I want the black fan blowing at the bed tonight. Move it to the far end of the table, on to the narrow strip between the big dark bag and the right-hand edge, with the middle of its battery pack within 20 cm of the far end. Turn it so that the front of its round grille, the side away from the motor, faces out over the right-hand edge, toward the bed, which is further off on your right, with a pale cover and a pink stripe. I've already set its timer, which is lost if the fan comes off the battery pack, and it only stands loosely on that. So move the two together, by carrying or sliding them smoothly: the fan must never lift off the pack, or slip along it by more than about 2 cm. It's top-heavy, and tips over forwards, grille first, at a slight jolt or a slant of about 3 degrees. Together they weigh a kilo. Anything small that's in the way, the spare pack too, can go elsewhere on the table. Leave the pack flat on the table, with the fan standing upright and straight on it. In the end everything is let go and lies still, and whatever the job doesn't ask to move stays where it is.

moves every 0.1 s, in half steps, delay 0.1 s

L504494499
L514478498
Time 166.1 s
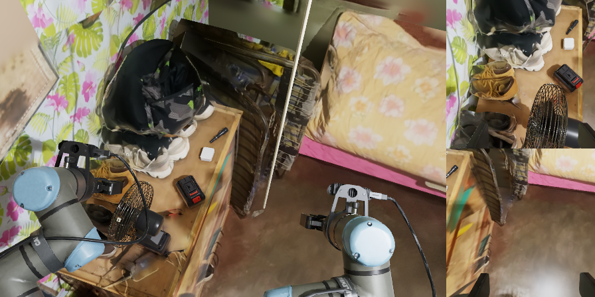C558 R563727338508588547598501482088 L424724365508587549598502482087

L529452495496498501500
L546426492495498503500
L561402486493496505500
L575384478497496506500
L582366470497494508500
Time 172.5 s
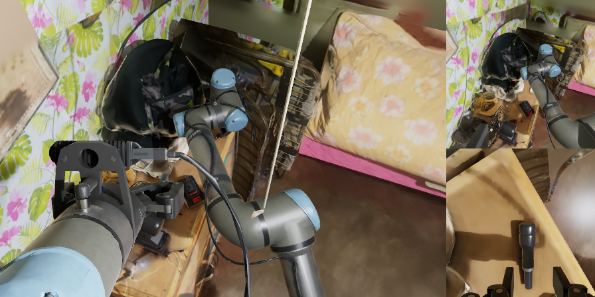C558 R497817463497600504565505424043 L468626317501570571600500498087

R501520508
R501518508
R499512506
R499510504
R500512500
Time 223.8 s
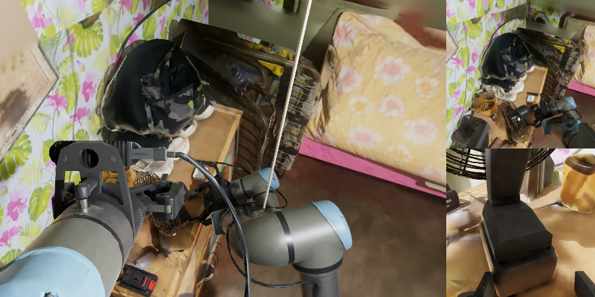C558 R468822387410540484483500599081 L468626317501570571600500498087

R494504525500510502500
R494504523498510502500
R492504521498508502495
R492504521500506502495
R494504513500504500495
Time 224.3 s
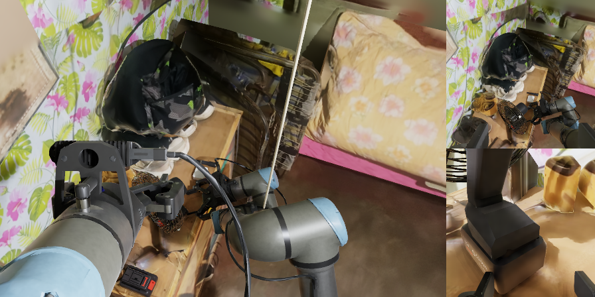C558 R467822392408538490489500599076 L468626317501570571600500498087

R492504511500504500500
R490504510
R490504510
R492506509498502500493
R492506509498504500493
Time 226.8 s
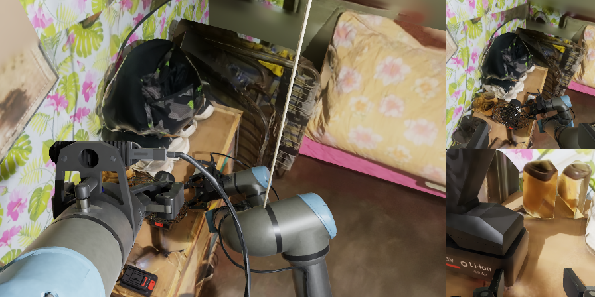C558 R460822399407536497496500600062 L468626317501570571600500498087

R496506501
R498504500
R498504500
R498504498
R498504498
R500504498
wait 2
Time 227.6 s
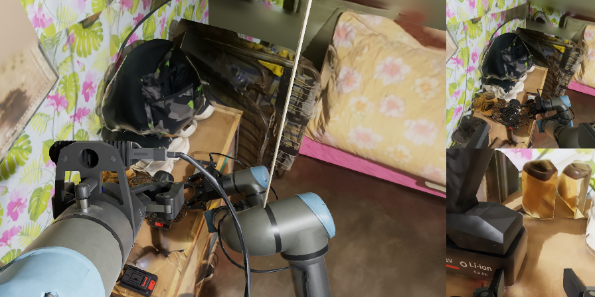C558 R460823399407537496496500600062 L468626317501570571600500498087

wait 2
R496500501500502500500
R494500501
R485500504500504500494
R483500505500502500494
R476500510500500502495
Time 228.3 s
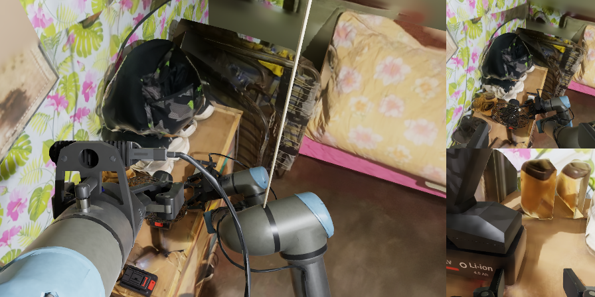C558 R458823400407537498498500600056 L468626317501570571600500498087

R474498512
R472498509
R472498507500496500500
R474500508
R472500507500496500500
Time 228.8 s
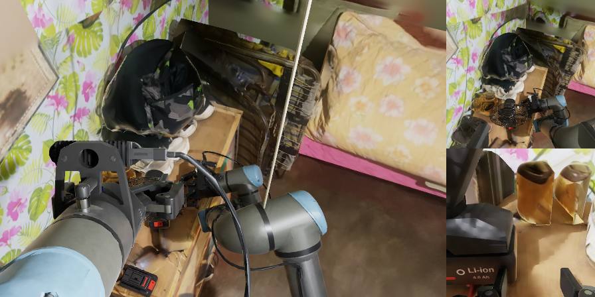C558 R452823402407536496496500600057 L468626317501570571600500498087

R473498505500496502500
R473498505
R475498504500496500500
R473500501
R480498501502496500500
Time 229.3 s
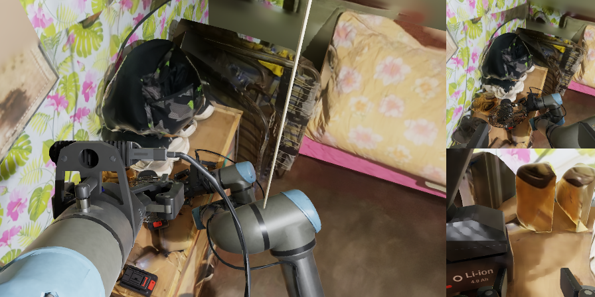C558 R447823403407536494494501600057 L468626317501570571600500498087

R484496501
R502498502
R515498505
R522498504
R522492504
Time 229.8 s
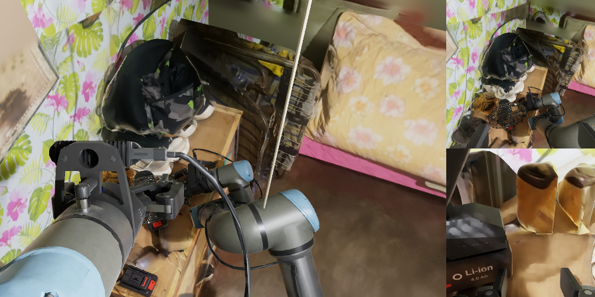C558 R447824403407536493492500600057 L468626317501570571600500498087

R518488503
R519486505
R517486505
R515486505
R514488502
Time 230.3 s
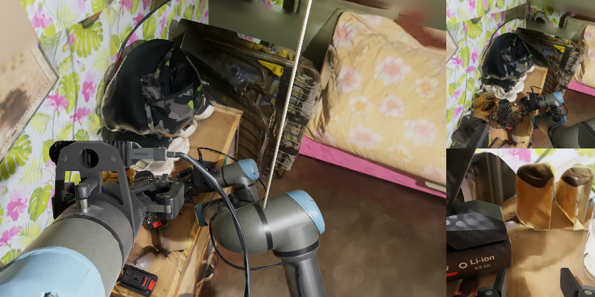C558 R451822404407536493492500600057 L468626317501570571600500498087

R512490502
R512490502
R511490504
R510490504
R510490504
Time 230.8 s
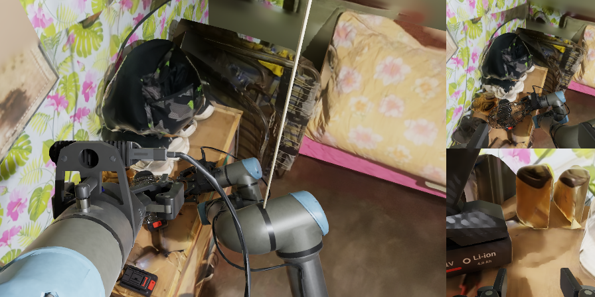C558 R454821404407536493492500600057 L468626317501570571600500498087

R508490501
R508490501
R506490501
R506490503
R506492503
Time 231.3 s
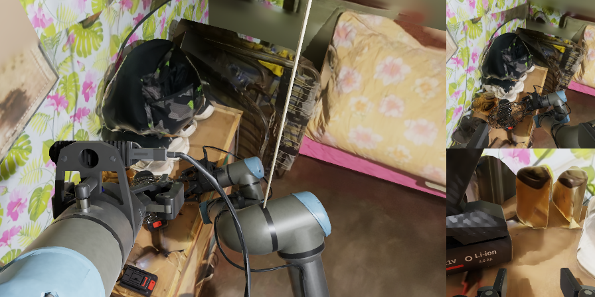C558 R455820404407536493492500600057 L468626317501570571600500498087

R506492503
R506492503
R506490503
R506492501
R506490501
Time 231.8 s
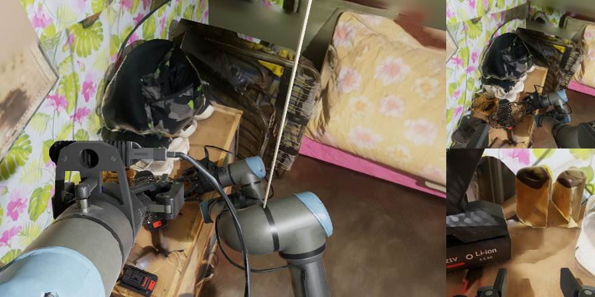C558 R456820405407536493492500600057 L468626317501570571600500498087

R506492501
R506490503
R504492503
R502492502
R502494502
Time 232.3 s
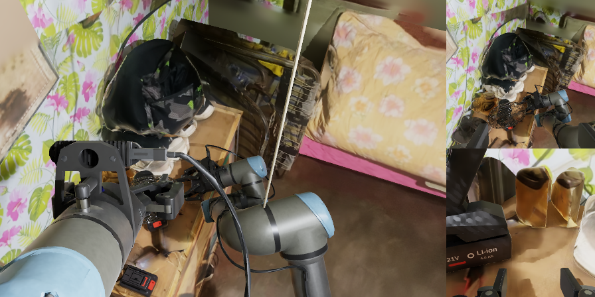C558 R457820405407536493492500600057 L468626317501570571600500498087

R502494502
R502494500
R500496500
hold
hold
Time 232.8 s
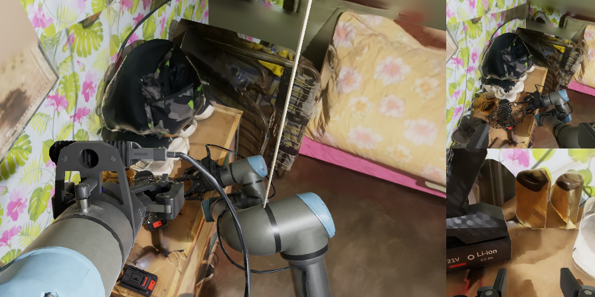C558 R457819405407535493492500600057 L468626317501570571600500498087

hold
R501502496498502498500
R501508484497506491500
R504512466497514483500
R507512448498522477500
R517508440498532475500
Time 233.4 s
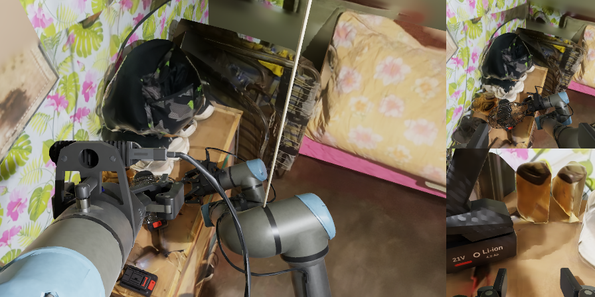C558 R458821398411545501502502600057 L468626317501570571600500498087

R526500433500538476500
R536488433501546480500
R546476433502550486500
R556464437501552492500
R559456439503550496500
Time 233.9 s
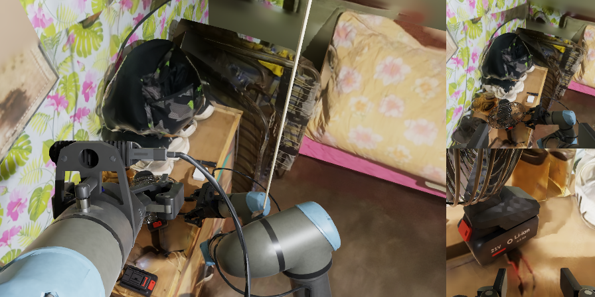C558 R468817384423555532538499592057 L468626317501570571600500498087

R558452447504544501500
R548458458503534505500
R533472473501522504500
R514488488500510502500
R503498496
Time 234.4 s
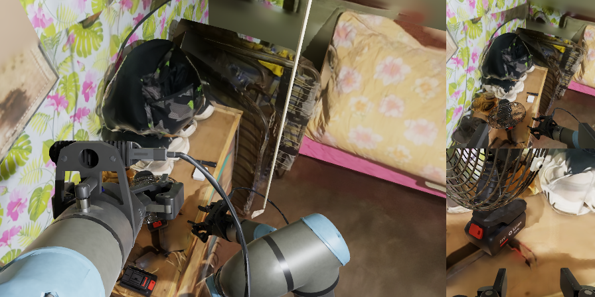C558 R476810377430553548556498583057 L468626317501570571600500498087

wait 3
R496502499
R486510498498504498500
R470522495497510495500
R457534491495516493500
R448538485495522493500
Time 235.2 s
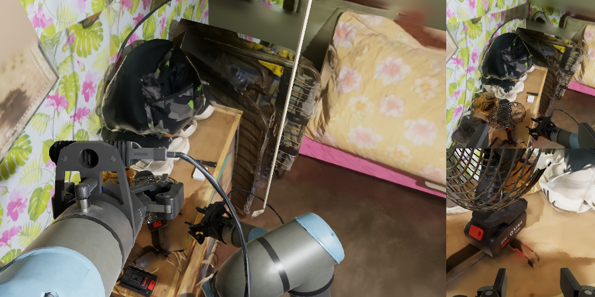C558 R472812376434555551560498580057 L468626317501570571600500498087

R443536480495526493500
R441532476497530495500
R442526472501532496500
R445516466504532501500
R450506461506532503500
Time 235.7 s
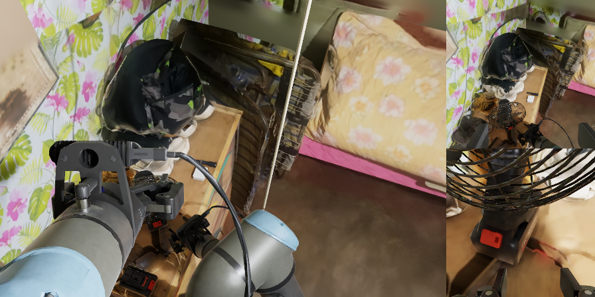C558 R459818370449558564577497564057 L468626317501570571600500498087

R458496460509530508500
R464488459511528508500
R470484462510524510500
R477482468510520510500
R484484475508514510500
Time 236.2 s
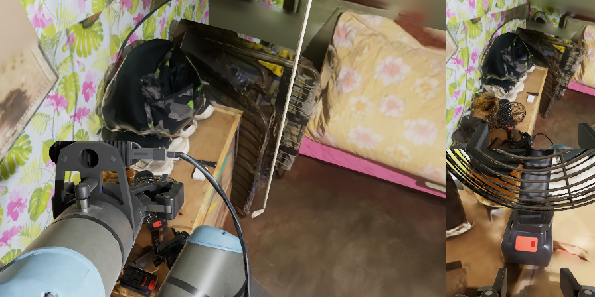C558 R451816362460549577589499546057 L468626317501570571600500498087

R493490483505508507500
R497496491
hold
hold
hold
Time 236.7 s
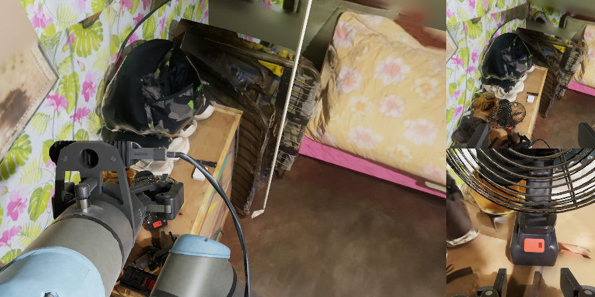C558 R450814360461546580590500543057 L468626317501570571600500498087

hold
R500502502500500498531
R499502504500502500531
R497504508502502500529
R496504510502504500517
R496506513502504500505
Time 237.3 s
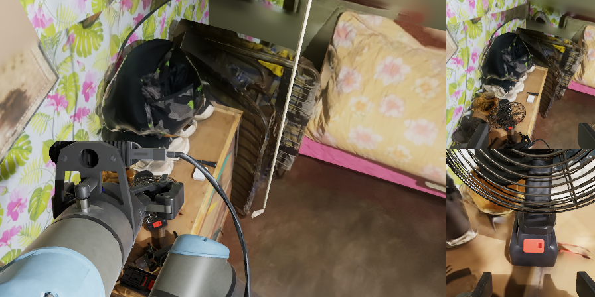C558 R449815361462546581591500542088 L468626317501570571600500498087

R495504515
R492508523502506502500
R491510527502506500500
R492510523502506500500
R494508521502506500500
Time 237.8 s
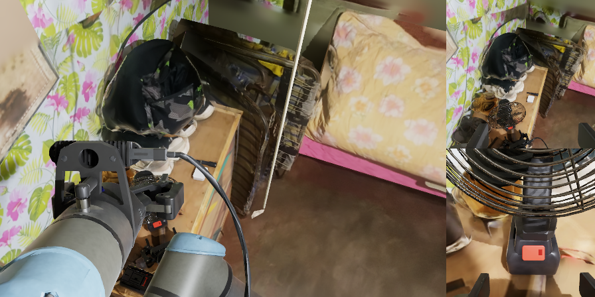C558 R448816365466545583592500539088 L468626317501570571600500498087

R492510523504508503500
R494510523504506501500
R494508523
R492506525
R489510529
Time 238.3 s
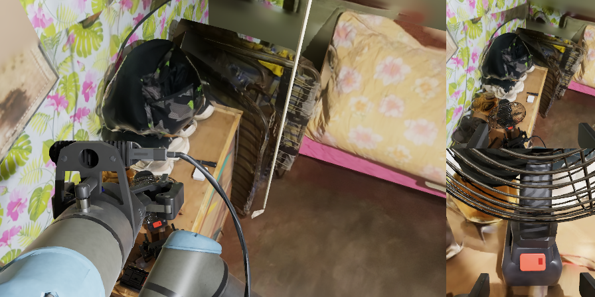C558 R446818370468543585593500536088 L468626317501570571600500498087

R492510523
R494508521
R493506519
R492506521
R493508517
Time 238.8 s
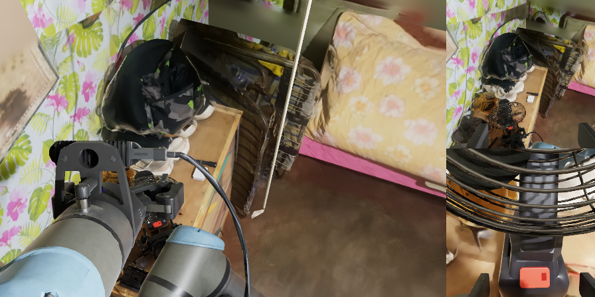C558 R444820375468543585593500536088 L468626317501570571600500498087

R495508517
R496506511
R496502511
R496502511
R496500513
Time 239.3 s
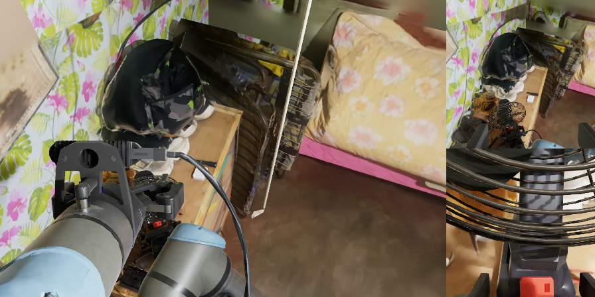C558 R443821378468543585593500536088 L468626317501570571600500498087

R498502512
R496500510
R496500510
R497500508
R499500508
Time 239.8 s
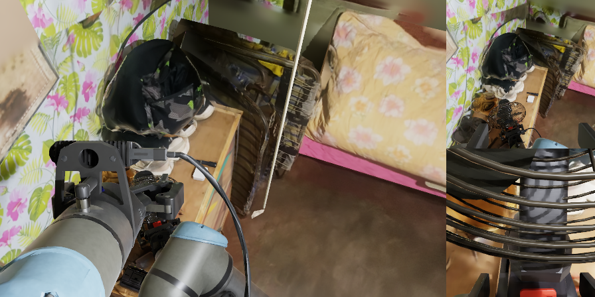C558 R442821380468543585593500536088 L468626317501570571600500498087

R499502506
R499502506
R499502506
R499500506
R499500506
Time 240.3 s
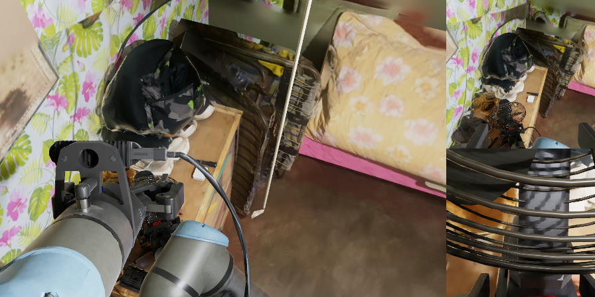C558 R442821382468543585593500536088 L468626317501570571600500498087

R497500506
R497500506
R497500506
R499502506
R499500506
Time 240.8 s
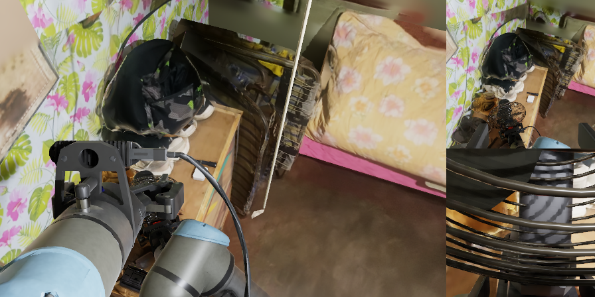C558 R441821383468543585593500536088 L468626317501570571600500498087

R499502506
R499500504
hold
hold
hold
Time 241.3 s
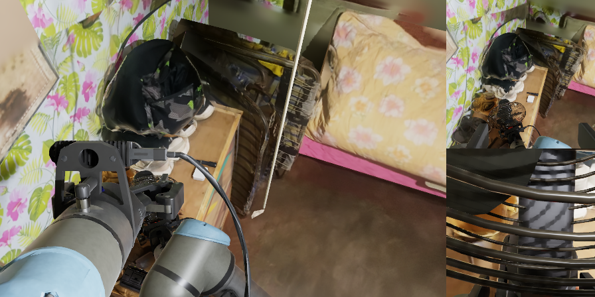C558 R441821384468543585593499536088 L468626317501570571600500498087

hold
R500500502500500502474
R500500502500500502474
R500500500500500500476
R500500500500500500492
R500500500500500500492
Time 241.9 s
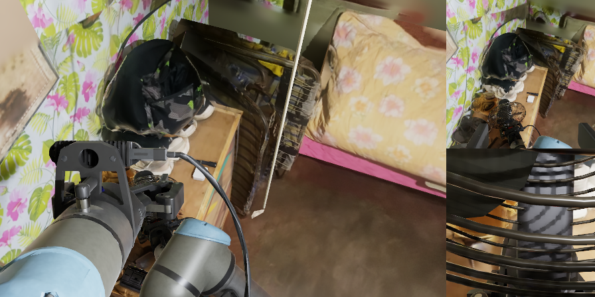C558 R441821384468543585593500536070 L468626317501570571600500498087

R500500500498500500492
hold
hold
hold
hold
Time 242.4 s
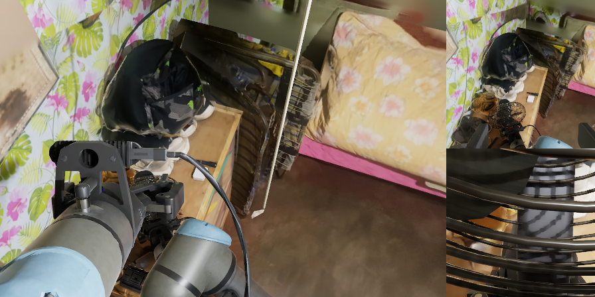C558 R441821384468543584593500536070 L468626317501570571600500498087

R500496500
R500494500
R500490500
R500486500
R500484500
R500486502498500500490
R498490502
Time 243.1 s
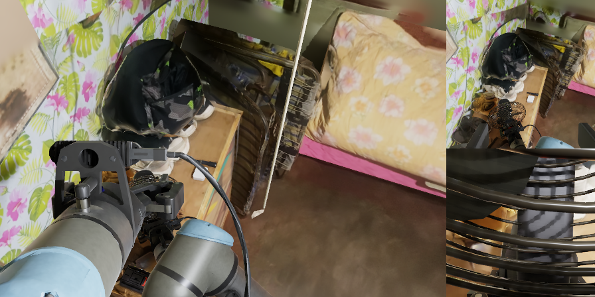C558 R441820383468544584593500536070 L468626317501570571600500498087

R498492502
R498494500
R498494500
R500494500
R500496502
hold
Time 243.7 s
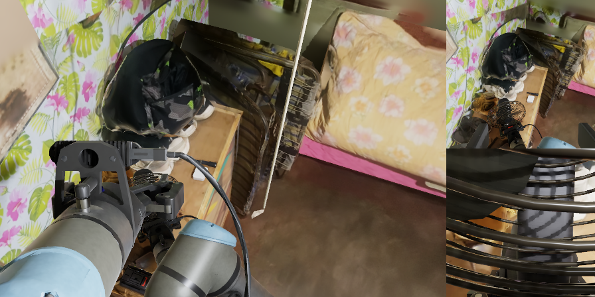C558 R441819384468545584593500536070 L468626317501570571600500498087

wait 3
R502498500
R504496501500498500490
R511494504500494500490
R519494507500490500490
R525494510500486500490
R527492511500484500490
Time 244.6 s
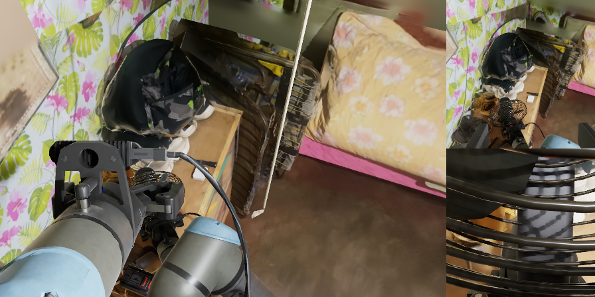C558 R443818385464544582591500540070 L468626317501570571600500498087

R523494508500486500490
R523494510500488500490
R522494512500486500490
R528492515500486500490
R528492515500484500490
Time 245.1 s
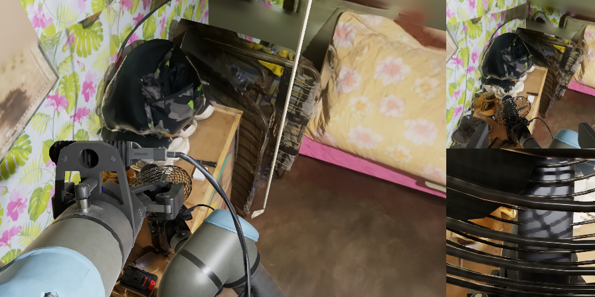C558 R449816388455544577586500551070 L468626317501570571600500498087

R526492517500486500490
R525492519500484500490
R523492518500484500490
R525492519500484500490
R523492518500486500490
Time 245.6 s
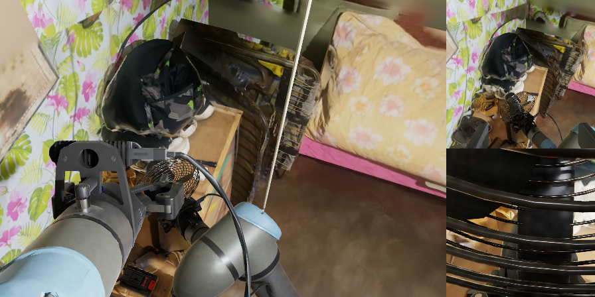C558 R455814392446544571580500561070 L468626317501570571600500498087

R523494518500486500490
R523498520500486500490
R523498520500486500490
R521500522500486500490
R521502520498486500490
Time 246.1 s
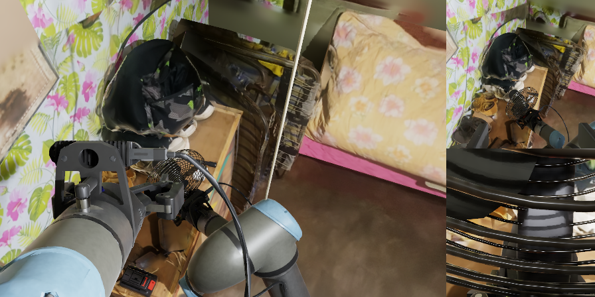C558 R460812397438544565572500570070 L468626317501570571600500498087

R521502522498486500490
R521504520498486500490
R521504522500486500490
R521506522500488500490
R520506524500488500490
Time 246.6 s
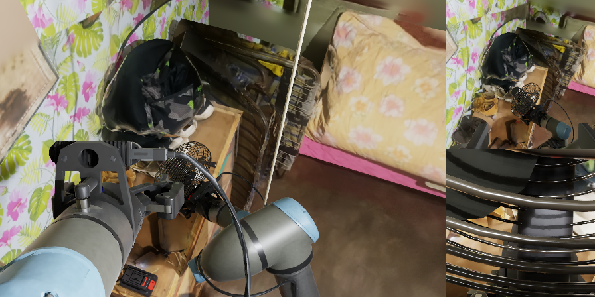C558 R465812401432544558565500576070 L468626317501570571600500498087

R518504523498488500490
R518506523498488500490
R518504523498488500490
R518506523500488500490
R518504523500488500490
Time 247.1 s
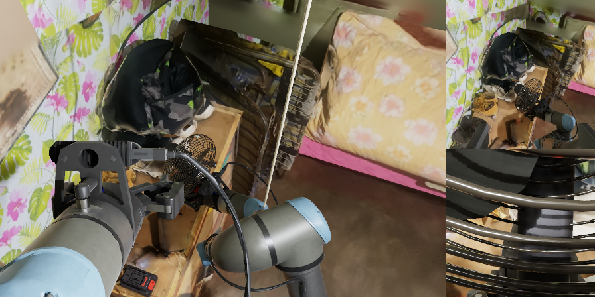C558 R469812407427544552558500582070 L468626317501570571600500498087

R516506523498488500490
R516504525498488500490
R516506525498488500490
R516506525500488500490
R516506525500488500490
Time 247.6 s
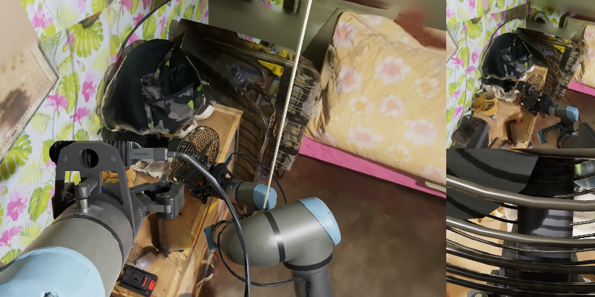C558 R473812413422544545550500586070 L468626317501570571600500498087

R514504525500490500490
R514504525498490500490
R514506525498490500490
R516506525498490500490
R514506525500490500490
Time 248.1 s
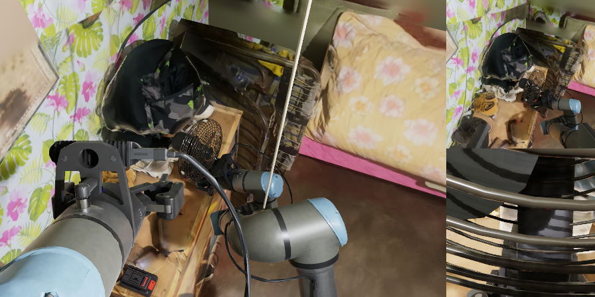C558 R476812419419544539543500590070 L468626317501570571600500498087

R514504527498490500490
R512504526498490500490
R514504527498490500490
R512506526500490500490
R514506527500490502490
